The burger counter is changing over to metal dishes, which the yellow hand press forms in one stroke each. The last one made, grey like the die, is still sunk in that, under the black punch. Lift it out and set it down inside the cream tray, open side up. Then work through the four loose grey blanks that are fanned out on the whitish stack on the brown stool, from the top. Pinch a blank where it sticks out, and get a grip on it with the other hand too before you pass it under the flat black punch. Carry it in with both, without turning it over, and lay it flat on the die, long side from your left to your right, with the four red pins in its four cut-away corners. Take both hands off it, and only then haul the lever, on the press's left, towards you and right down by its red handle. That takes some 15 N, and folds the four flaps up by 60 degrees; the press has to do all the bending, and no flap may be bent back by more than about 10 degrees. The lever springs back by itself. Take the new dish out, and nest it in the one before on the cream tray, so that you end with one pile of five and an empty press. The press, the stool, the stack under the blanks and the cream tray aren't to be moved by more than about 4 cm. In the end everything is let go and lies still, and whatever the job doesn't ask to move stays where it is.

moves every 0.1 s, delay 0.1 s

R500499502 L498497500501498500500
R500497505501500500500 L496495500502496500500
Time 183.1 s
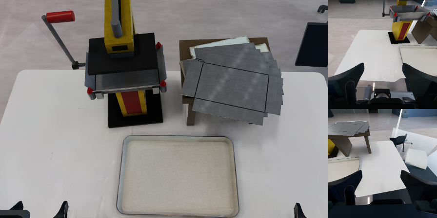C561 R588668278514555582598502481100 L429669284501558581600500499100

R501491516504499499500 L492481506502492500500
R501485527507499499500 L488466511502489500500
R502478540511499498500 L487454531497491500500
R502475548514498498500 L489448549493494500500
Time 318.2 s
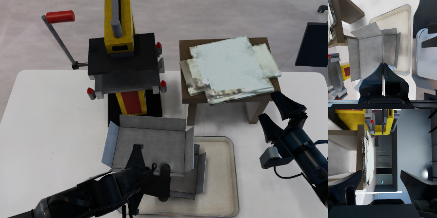C561 R563651337457501590501400501099 L492675301528587540491544411002

L528534495500505498498
L521530499501503498498
L515529501501502498498
L509524502502501498498
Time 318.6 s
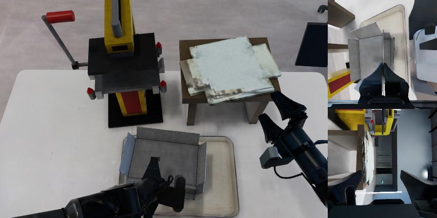C561 R563651337457501590501400501099 L500688298530588537487542410002

L506519502502501498498
L504509502502501498498
L503502502502502498499
L503497502502502498498
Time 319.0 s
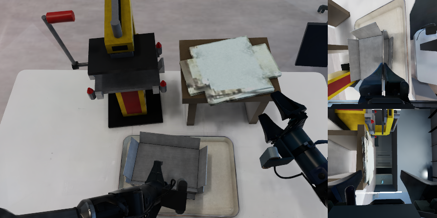C561 R563651337457501590501400501099 L501695298530588536487542410002

L502496502502501499498
L502496502
L501496502
L501496502
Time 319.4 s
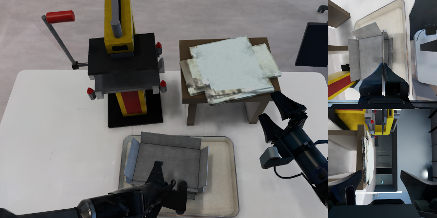C561 R563651337457501590501400501099 L501695298531588537487542410002

L501497501
L501497501
L501497500
L501498500
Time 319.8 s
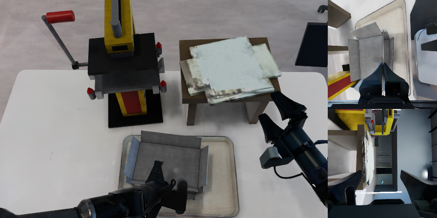C561 R563651337457501590501400501099 L501695299531588537487543411002

L501498500
L501498500
L501498500
L501498500
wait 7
L499503500
L499505500
L499512500
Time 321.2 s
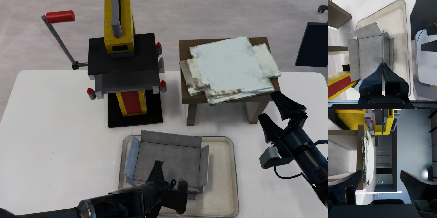C561 R563651337457501590501400501099 L502695299531587537487543411002

L499519499500499500498
L498526498
L497530497498499501498
L497527497
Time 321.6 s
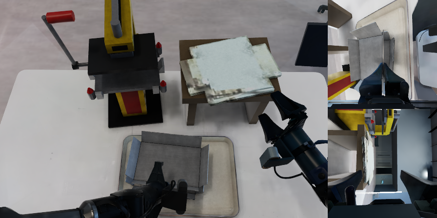C561 R563651337457501590501400501099 L502698299532586539489544411002

L497523497
L497516498498499501514
L496512498498499502511
L496511498498499502507
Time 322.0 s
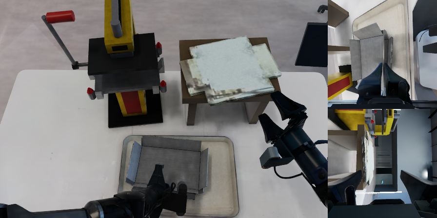C561 R563651337457501590501400501099 L502702299533586539489544411009

L495511498498499503500
L493508497498499503500
L492504496498499503500
L489492492
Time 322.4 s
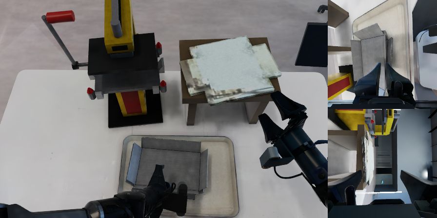C561 R563651337457501590501400501099 L502702299533586539489544411013

L485481489
L485473495500498500540
L486470502502497499540
L484468513504495497540
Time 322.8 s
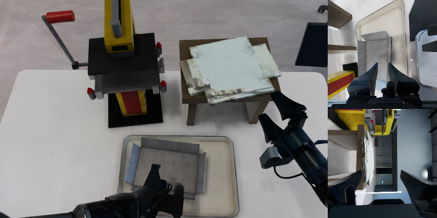C561 R563651337457501590501400501099 L500696297533586539488545411027

L481465522505494497540
L475465529506492498539
L470466532506491500522
L464472533505490502506
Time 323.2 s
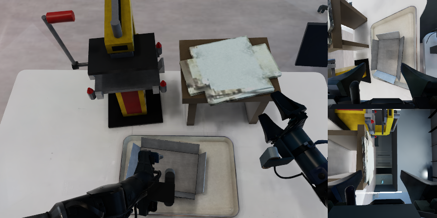C561 R563651337457501590501400501099 L496681305536580548495553416095

L460477533504489504500
L459485529502489506500
L460491525500489506500
L468498517498491505500
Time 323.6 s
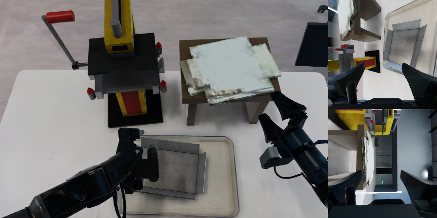C561 R563651337457501590501400501099 L485672317529576558503560420098

L476502510498493504500
L487504504497496503500
L493505500497497502500
L496505499497498501500
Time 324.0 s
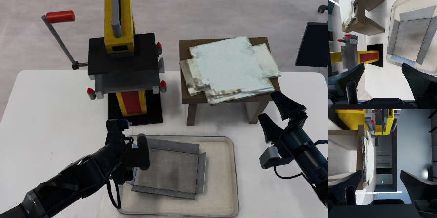C561 R563651337457501590501400501099 L478670322522577560506560421098

L496506498497498501500
L497507498497498501500
L497507498497499501500
L497506498
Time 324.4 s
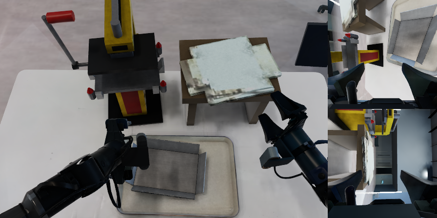C561 R563651337457501590501400501099 L478670322522577560506560420098

L498505498
L499505498
L499504499
L499503499
